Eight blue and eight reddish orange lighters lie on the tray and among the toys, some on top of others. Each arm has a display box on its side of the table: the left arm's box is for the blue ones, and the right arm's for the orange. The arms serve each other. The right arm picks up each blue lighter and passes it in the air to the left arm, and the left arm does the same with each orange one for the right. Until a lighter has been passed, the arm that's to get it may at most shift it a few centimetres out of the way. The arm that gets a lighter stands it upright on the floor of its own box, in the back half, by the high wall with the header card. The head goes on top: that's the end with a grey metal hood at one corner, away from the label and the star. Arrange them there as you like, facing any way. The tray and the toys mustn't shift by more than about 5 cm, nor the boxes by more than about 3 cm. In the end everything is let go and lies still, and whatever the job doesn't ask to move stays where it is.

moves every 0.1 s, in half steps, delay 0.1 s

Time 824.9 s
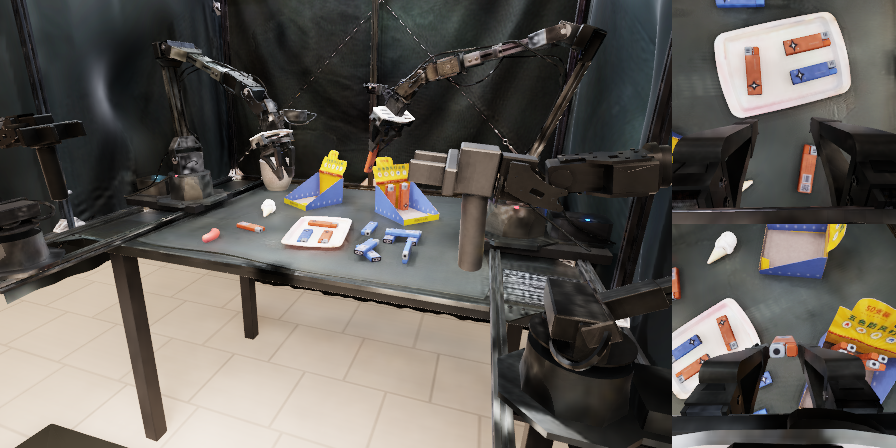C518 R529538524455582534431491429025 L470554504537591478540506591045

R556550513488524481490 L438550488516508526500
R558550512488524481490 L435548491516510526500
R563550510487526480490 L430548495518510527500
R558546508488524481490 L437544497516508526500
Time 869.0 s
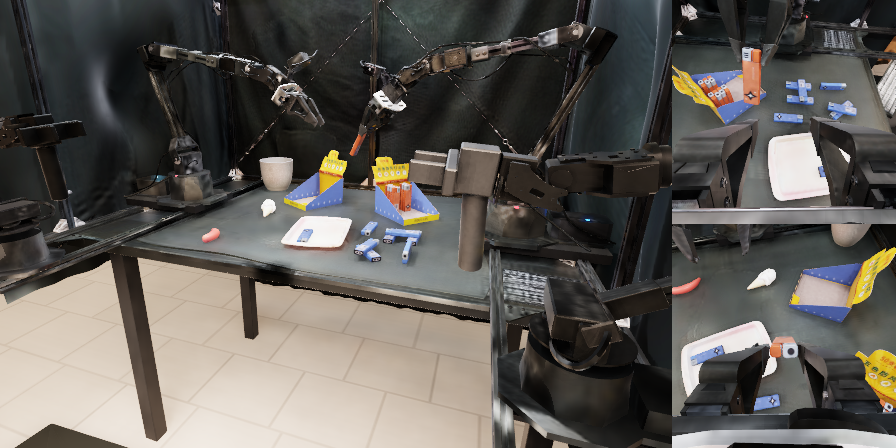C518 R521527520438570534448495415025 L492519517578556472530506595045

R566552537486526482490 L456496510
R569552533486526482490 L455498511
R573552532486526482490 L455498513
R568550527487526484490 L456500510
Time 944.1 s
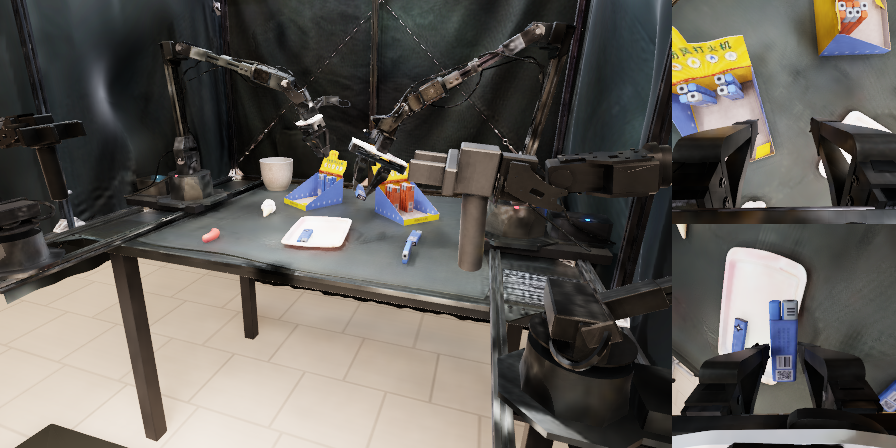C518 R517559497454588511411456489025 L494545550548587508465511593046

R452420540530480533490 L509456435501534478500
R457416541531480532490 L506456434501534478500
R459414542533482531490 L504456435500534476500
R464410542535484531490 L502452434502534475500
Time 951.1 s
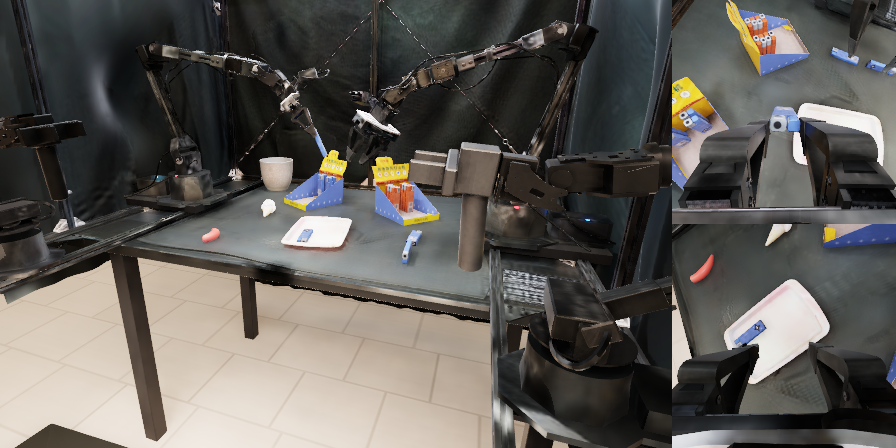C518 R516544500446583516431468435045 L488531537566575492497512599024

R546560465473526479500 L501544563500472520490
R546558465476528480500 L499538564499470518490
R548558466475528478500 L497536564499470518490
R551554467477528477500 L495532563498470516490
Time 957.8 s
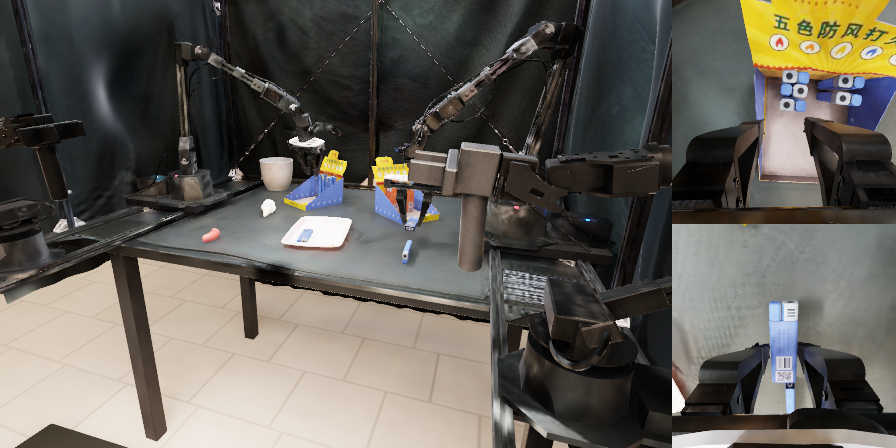C518 R548576482495600501405495531024 L482565579525594521433501574037

R445470519505482522490 L487438471500504496507
R442468521509482525490 L504448459500514489500
R431462526511476530490 L516448447500524485500
R420452532515474535490 L530450433500532480500
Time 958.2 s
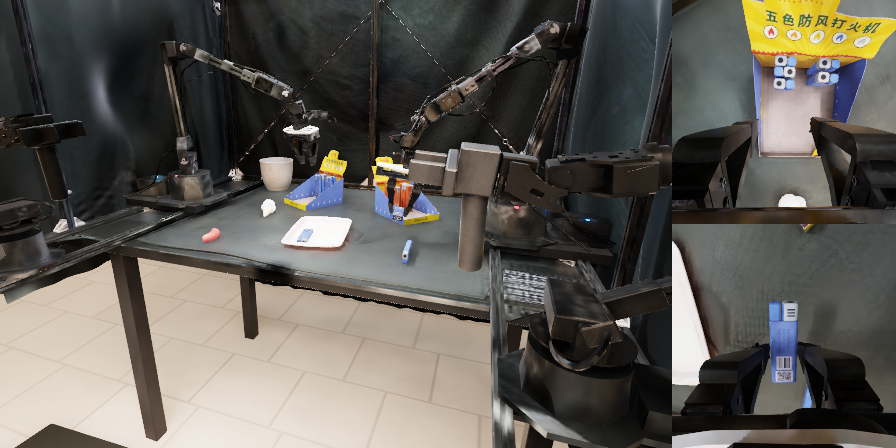C518 R539571485481598503403481518024 L480555573529594520437503577046

R420448537517474534490 L534458428500534480500
R446460526512484523490 L526476454501524487500
R447456528513484525490 L523476453501524487500
R439448531518480527490 L527470447502528484500
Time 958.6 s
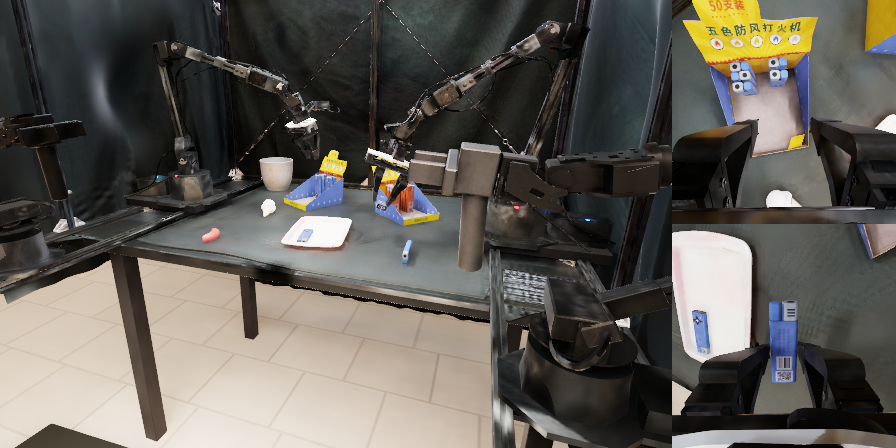C518 R530565490466594507406466503024 L485549564540590514451508587046

R450456526515484524490 L521476454501522487500
R452450530517484523490 L521472447501524487500
R445442535520482526490 L521468443502528484500
R454450529517486523490 L518472451503522486500
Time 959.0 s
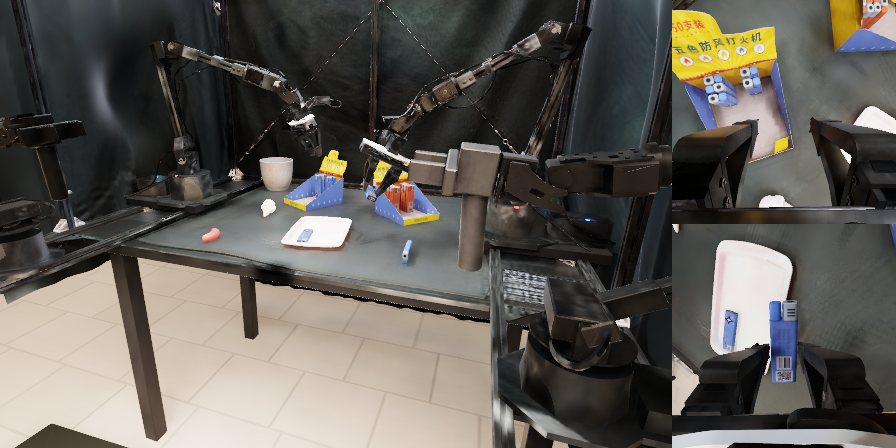C518 R522560494454588511411455489024 L488546557548587509464510593046

R452444530519486524490 L517470449502522484500
R448436536524484525490 L518466442501526482500
R456444530520488522490 L514472452501522487500
R460440533522488521490 L514470448502524484500
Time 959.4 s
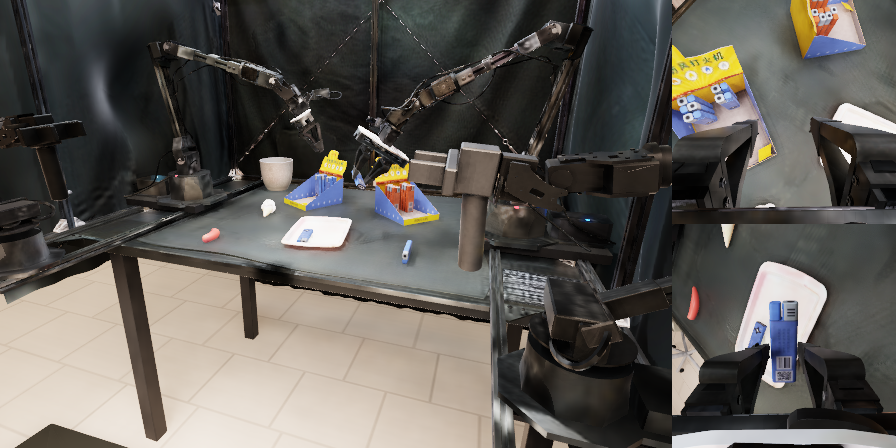C518 R516553499443581515419447475024 L491541548557582503478512597046

R455430537528484525490 L516462441503526481500
R462438532522488521490 L511468450500522485500
R464434533525490522490 L508466444500524485500
R461424536530488524490 L509460440500526480500
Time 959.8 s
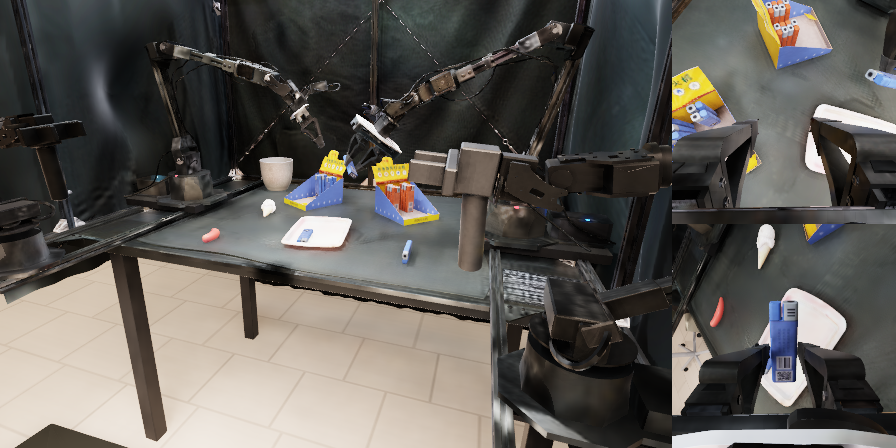C518 R510545505433572521427444461024 L493536540564577495494512599046

R465434530524490520490 L508466448501520482500
R471436530521492519490 L505462441501522482500
R472430532526492519490 L504458435502526480500
R476442526543476508490 L503452431501528478500
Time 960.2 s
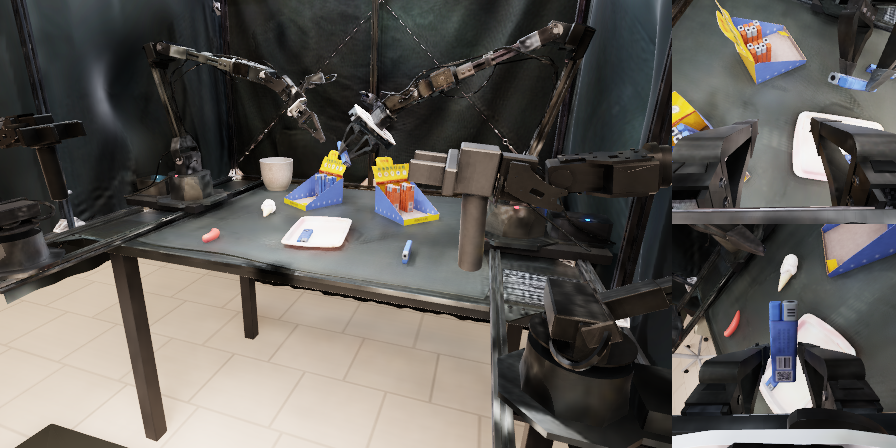C518 R507538509427563525434444449024 L494531532570571488506511599046

R484460513554464494490 L500458439500524480500
R490472507552462490490 L499464452502518484500
R491476504544468492490 L499474461501514487500
R491476504537474495490 L499476468500512489500
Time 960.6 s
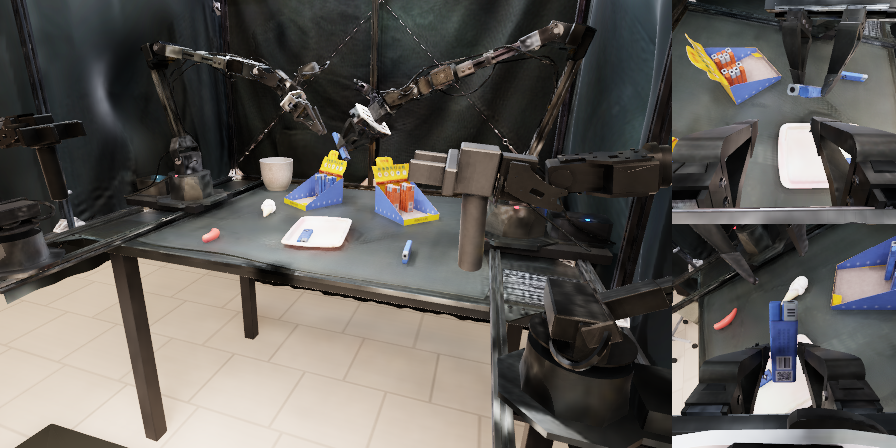C518 R506534512424560527446466423024 L494525523574564479520508598046

R490476502532478497490 L499480472500510491500
R490476502527482497490 L499482477501510493500
R489476500525482498490 L499480477501510493500
R488476498525482498490 L499480478499508492500
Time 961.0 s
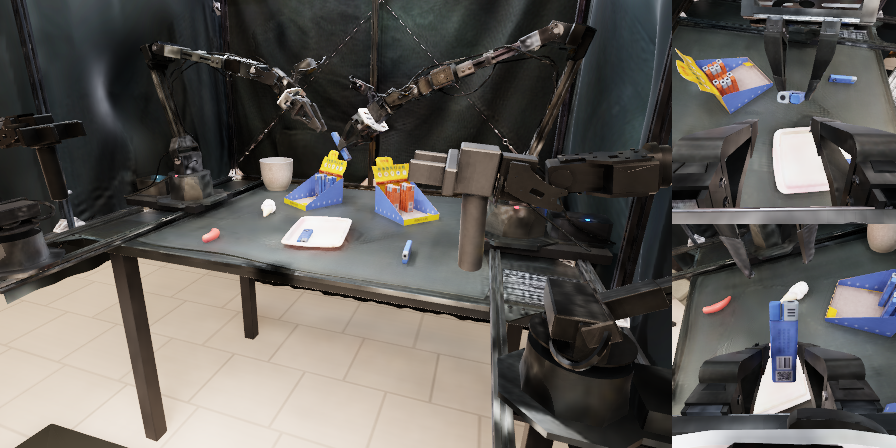C518 R506534512424560527455484412024 L494523519576561476526506596046

R488476498525482498490 L499480478499508492500
R488478497522484499490 L499482478499506492500
R488476497512490503490 L500488485500504496500
R487478495506494504490 L499490487
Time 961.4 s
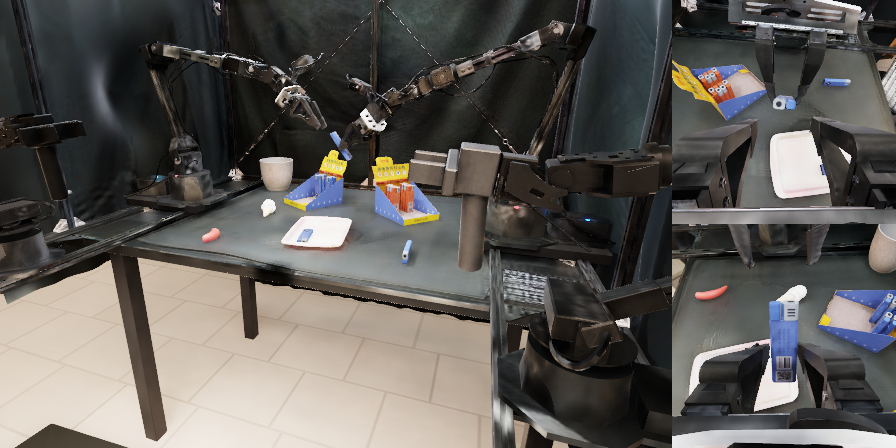C518 R506534512425560528464497407024 L494521517577558474529505596046

R488478497502498506490 L500492491
R488478497502498506490 L501492493
R488478497502498506490 L500490491
R487478495501498506490 L500490491
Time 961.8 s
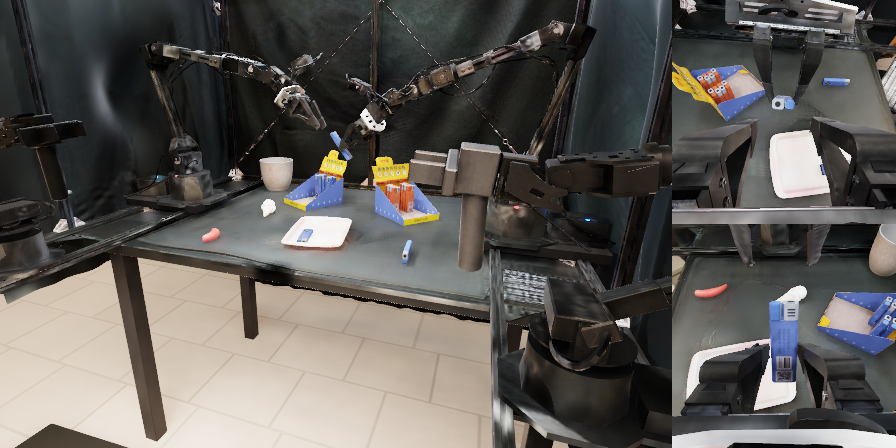C518 R506534512424559528465499406024 L494521517577559474529505596046

R489482496 L501492493
R495488498 L502492495
R497494499 L504492498
R497496499 L504492498
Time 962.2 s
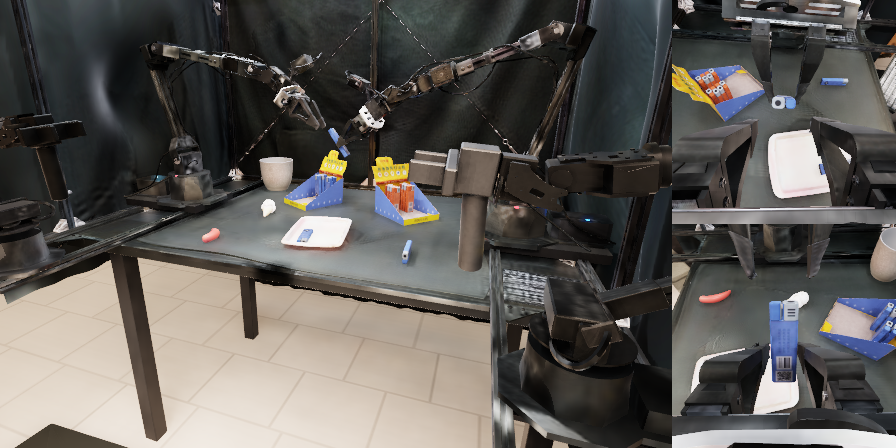C518 R504532512423558527465498406024 L494521516577558473530505595046

L502494499
L502496499
hold
hold
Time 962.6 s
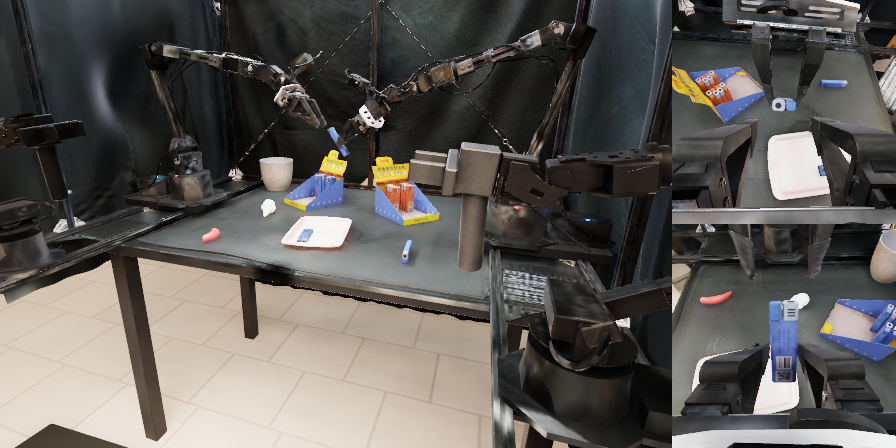C518 R504532512423558527465498406024 L494520516577558473530505595046

hold
R472478512501502497490
R444454522501502493490
R456466519499502494490
R480488509
R495502504
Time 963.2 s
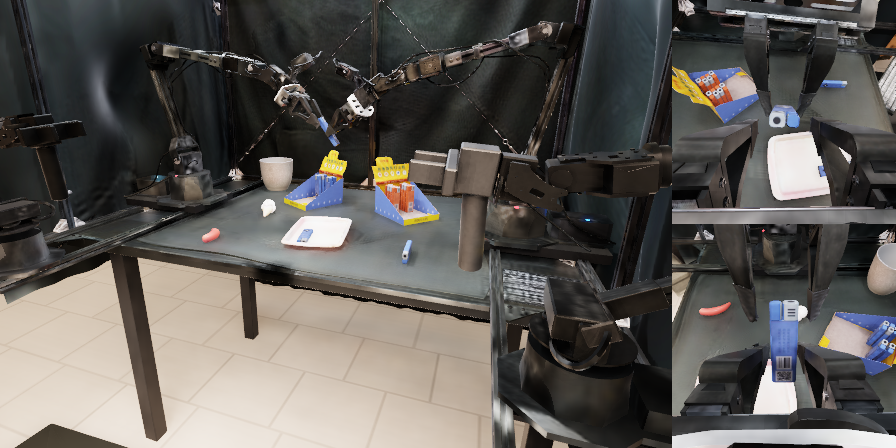C518 R497525514424558528465500406025 L494520516577558473530505595046

R499506503
R501506502
R501506502
R501504502
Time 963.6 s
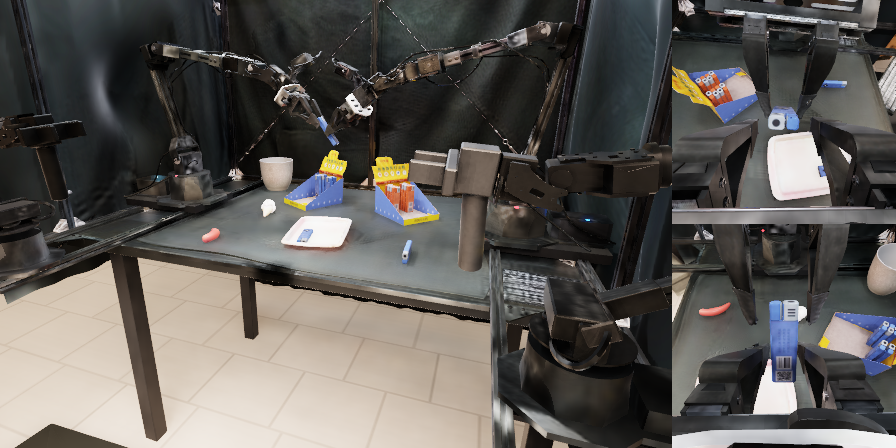C518 R497525515424559528465499406025 L494520516577558473530505595046

hold
hold
hold
hold
L500500500500500500460
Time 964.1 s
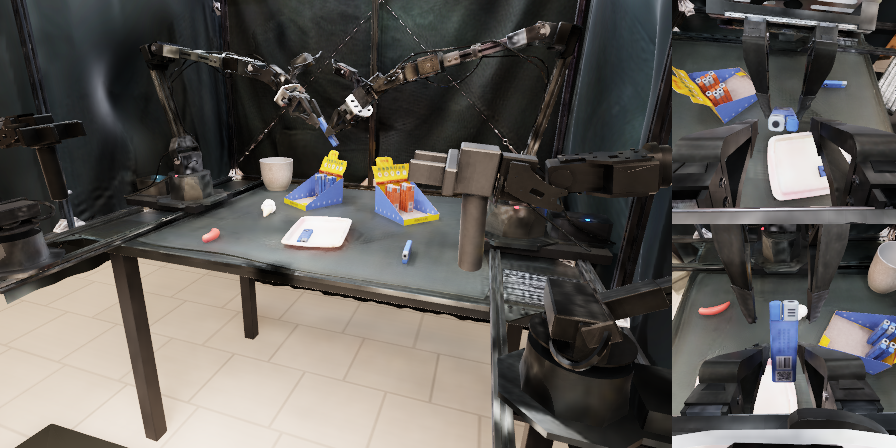C518 R497526515425559528465499406025 L494520516577558473530505595046

L500502500500500500460
L500502500500500500467
L499500498498500501477
L499500498498500501477
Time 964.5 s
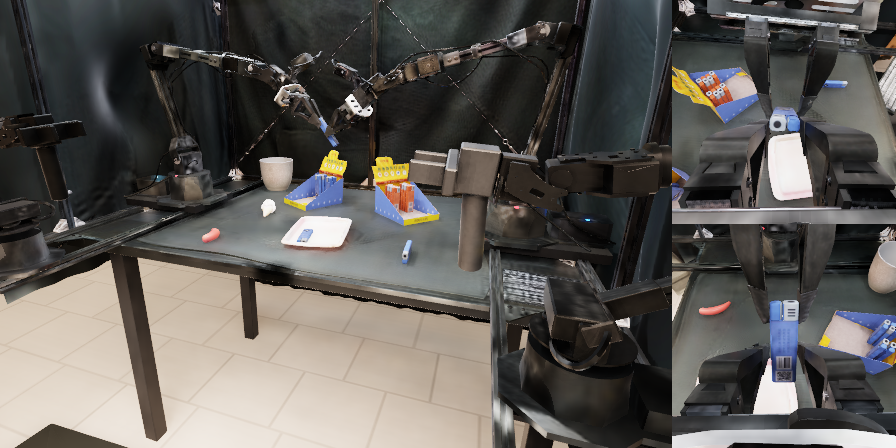C518 R497526514424559528465499406025 L494520516577558473530505595024

L500500500500500500477
R500502500502498499523
R500502500501498497523
R500500500500500500519
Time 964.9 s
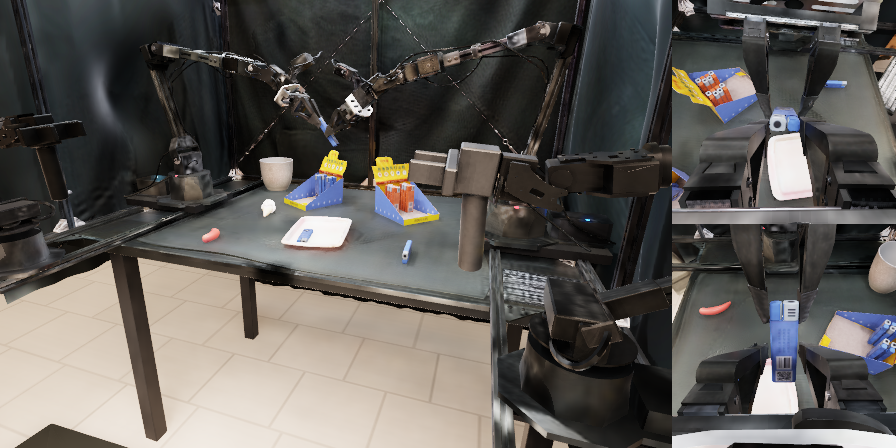C518 R497526514424559528465499406035 L494520516577558473530505595024

hold
hold
hold
hold
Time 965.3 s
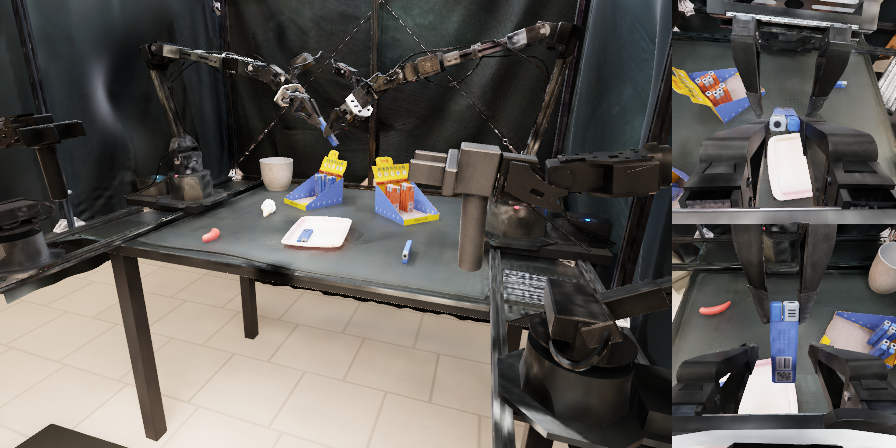C518 R497525514424559528465499406046 L494520516577558473530505595024

R520486491501498497500 L487492506
R540472481502496495500 L476482510
R526486475509486485500 L468484522498494505490
R505512476513478475500 L464498533497490512490
R483532475515472469500 L479524542497484519490
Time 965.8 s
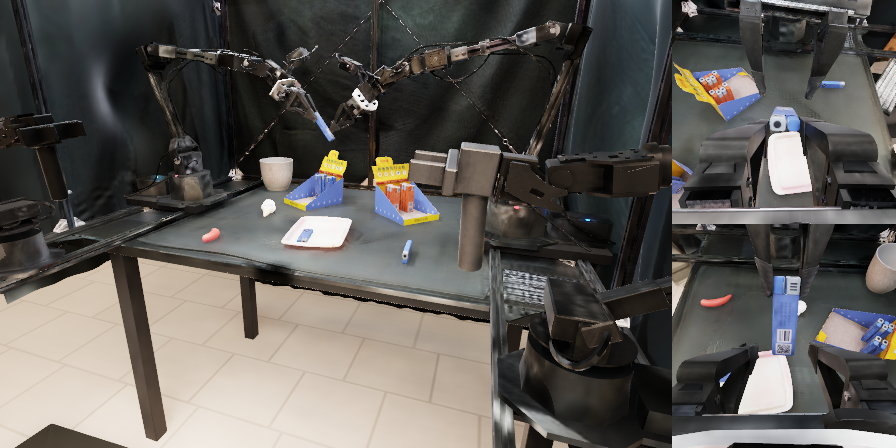C518 R501523513427563527469504405046 L490517517577558473529507596024

R470536471515470469500 L495542550499478522490
R468540470515468469500 L505554552499474522490
R468542470515466469500 L511558550500474524490
R468540470513466470500 L511556550500476524490
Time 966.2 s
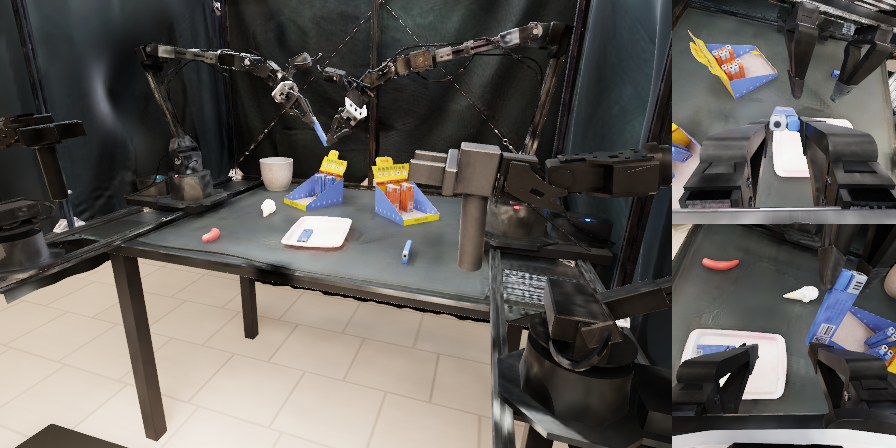C518 R496531509437575520492519402046 L489523525572567482514512598024

R469540470514464472500 L509552551499476522490
R471540469512464473500 L509546551498474520490
R474540465510464474500 L507544551500472520490
R476538465510464474500 L505542552500474520490
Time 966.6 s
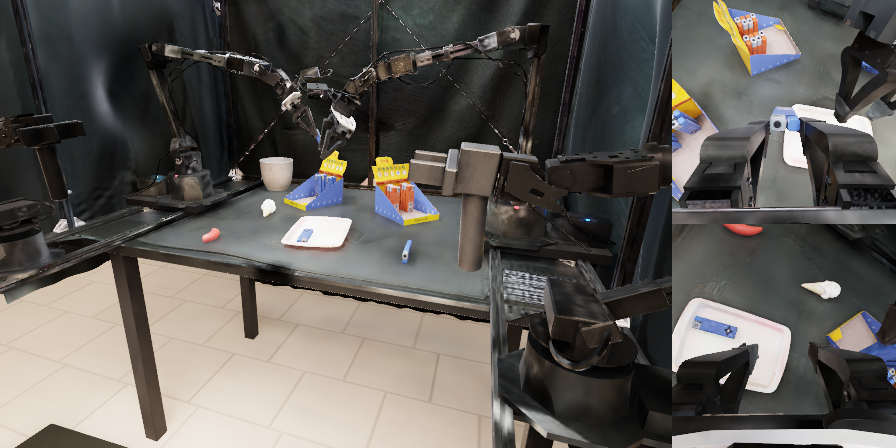C518 R492538506446583515513526404046 L490530532566575489499515599024

R475538463510462474500 L503542553500474520490
R477538462509462474500 L504542555500472520490
R480540463509462474500 L502542554500472520490
R484538463507462475500 L499542553502472519490
